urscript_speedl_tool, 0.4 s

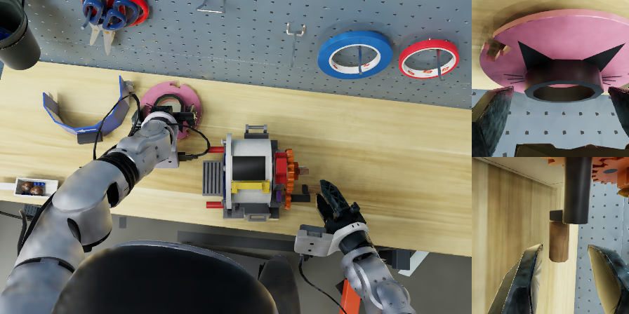R 153 744 113, -34 46 82, 2 -87 49, 37. L -131 783 282, 1 76 65, -100 1 0, 81. Camera 811, 0 97 23, 100 0 0

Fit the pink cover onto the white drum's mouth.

speedl(in_tool([0.006, 0.000, 0.018, 0.00, 0.00, 0.00]), a=5) # right
rq_move(142) # right
speedl(in_tool([-0.001, 0.001, 0.001, 0.00, 0.00, 0.00]), a=5) # left
rq_move(0) # left
